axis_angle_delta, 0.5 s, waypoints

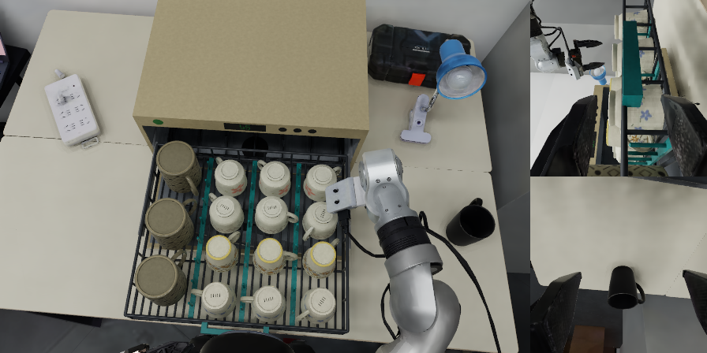R 352 -210 216, 2 -25 -97, 99 15 -2, 74. L 98 121 137, 42 -91 -1, -1 0 -100, 45. Camera 78 -20 958, 40 3 -92, 7 -100 0

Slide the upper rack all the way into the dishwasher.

right position: 0.0 0.0 0.0; rotation: -0.38 0.10 0.92 0.1; gripper: 7.4
left position: 2.3 -3.2 -0.4; rotation: -0.44 0.70 -0.56 0.2; gripper: 4.4
